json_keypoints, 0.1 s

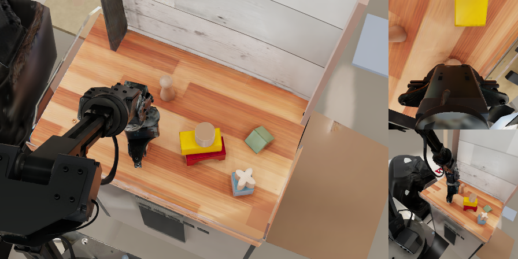R 239 39 32, 1 0 -100, -87 -49 -1, 28. Camera 9 -152 867, 32 13 -94, 39 -92 0
{"arm": {"points": [237.7, 39.3, 151.8, 260.1, 50.7, 32.0, 217.7, 27.2, 31.6]}}

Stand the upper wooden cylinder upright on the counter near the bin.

{"arm": {"points": [236.4, 38.9, 146.6, 253.6, 48.4, 26.8, 220.9, 29.9, 26.5]}}
